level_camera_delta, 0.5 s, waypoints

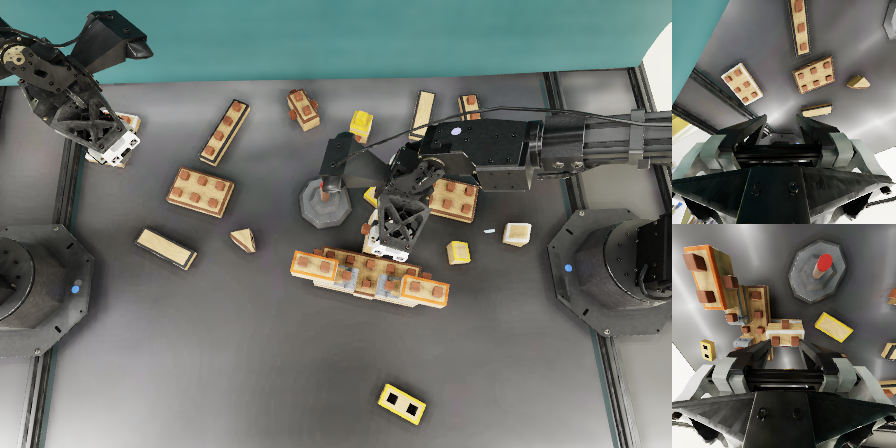R 82 634 193, -18 97 -13, 22 17 96, 45. L -314 558 292, 0 100 2, 78 1 -63, 50. Camera 704, 1 96 29, 100 -1 0

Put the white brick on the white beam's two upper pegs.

R490497491509498488455 L500500500500500500501
